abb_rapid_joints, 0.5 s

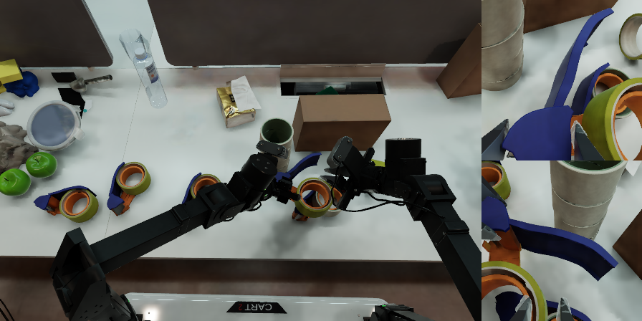R joints 3 76 60 -39 -37 -42, 326 -181 185, 43 63 -65, 84 -55 2, 19. L joints -51 98 75 -16 -8 -23, 326 -67 159, 55 -52 -66, -49 -84 25, 40. Camera -2 5 852, 48 3 -88, 2 -100 -3
T_ROB_R: MoveAbsJ [3.0,76.3,59.9,-38.8,-36.7,-41.8], vmax, fine, tool0;
T_ROB_R: g_MoveTo 18.9;
T_ROB_L: MoveAbsJ [-51.0,98.3,75.0,-16.3,-7.6,-22.6], vmax, fine, tool0;
T_ROB_L: g_MoveTo 39.8;

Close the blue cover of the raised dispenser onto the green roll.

T_ROB_R: MoveAbsJ [-10.3,89.1,81.8,-69.6,-42.2,-68.5], vmax, fine, tool0;
T_ROB_R: g_MoveTo 14.8;
T_ROB_L: MoveAbsJ [-45.6,84.8,54.6,2.0,3.3,4.4], vmax, fine, tool0;
T_ROB_L: g_MoveTo 0.0;
